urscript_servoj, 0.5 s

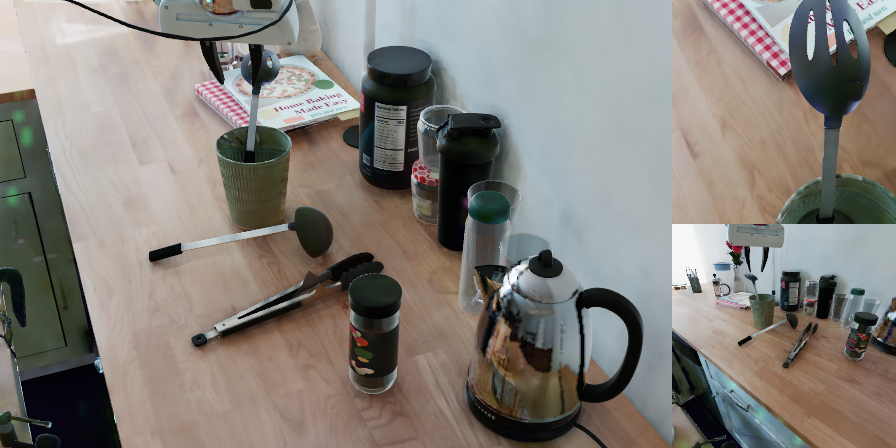R joints 9 -13 -8 -117 16 114 -18, 535 70 267, 16 30 -94, 86 -50 -1, 46. Camera 154 -1156 893, 33 74 -58, 91 -41 0
servoj([0.1639, -0.2337, -0.1351, -2.0455, 0.2856, 1.9928, -0.3193])
rq_move(119)

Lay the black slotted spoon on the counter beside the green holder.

servoj([0.2033, -0.1008, -0.0820, -2.0624, 0.3065, 2.1752, -0.2606])
rq_move(120)
